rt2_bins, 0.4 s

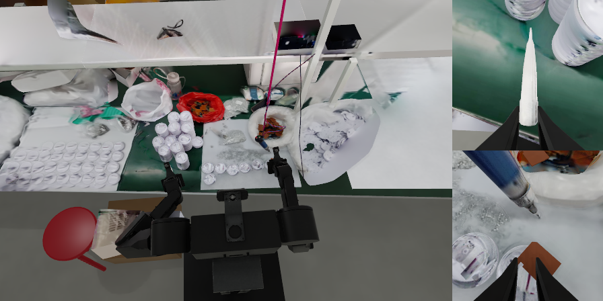R 449 -256 42, 69 10 -72, 13 -99 -2, 19. L 379 270 56, 51 13 -85, 26 -97 1, 19. Camera -182 32 1351, 48 -3 -88, -8 -100 -1

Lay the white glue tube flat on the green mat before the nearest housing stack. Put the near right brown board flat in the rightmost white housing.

0 129 126 126 127 132 175 146 130 134 121 128 127 129 255
